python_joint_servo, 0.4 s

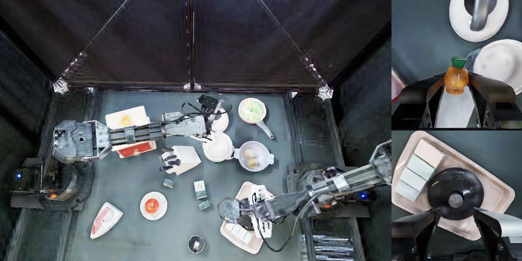R joints 19 -11 43 -1 57 19, -88 -226 69, 1 1 -100, 100 3 1, 47. L joints 14 35 -27 16 80 -60, 178 -25 109, 28 2 -96, -31 -94 -11, 26. Camera -140 -26 922, 38 1 -93, 3 -100 0
right.servo_j([0.336, -0.189, 0.748, -0.015, 0.986, 0.334])
right.gripper.move(0.047)
left.servo_j([0.252, 0.604, -0.474, 0.276, 1.393, -1.050])
left.gripper.move(0.026)

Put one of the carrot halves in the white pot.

right.gripper.move(0.046)
left.servo_j([0.207, 0.791, -0.798, 0.292, 1.461, -0.932])
left.gripper.move(0.015)
